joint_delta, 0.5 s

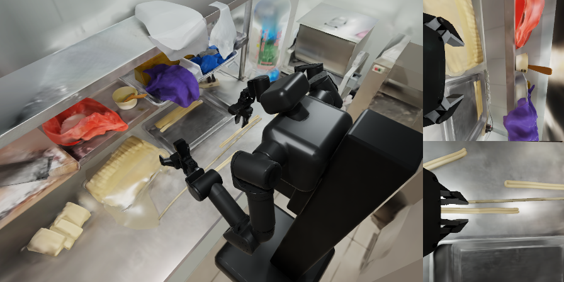R joints -43 -60 66 -119 1 54 61, 376 -236 61, 1 17 -98, 100 -5 0, 36. L joints 18 10 2 -135 9 38 -4, 459 216 187, 95 -16 -27, -17 -99 0, 107. Camera -191 644 1171, 42 -47 -78, -75 -67 0

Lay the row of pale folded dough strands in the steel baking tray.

R512513506528505482485499
